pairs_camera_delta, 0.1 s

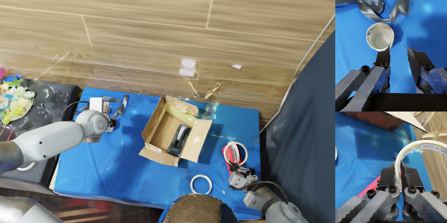R 240 199 1056, -35 -40 85, 43 -87 -24, 7. L -250 47 1178, -1 3 100, 100 3 1, 23. Camera 1181, 2 -47 -88

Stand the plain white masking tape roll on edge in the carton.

R: position x=+27 y=-37 z=-2 rotation rx=+9.4 ry=+9.8 rz=-15.3 grip=-7 | L: position x=+0 y=+0 z=+0 grip=-1
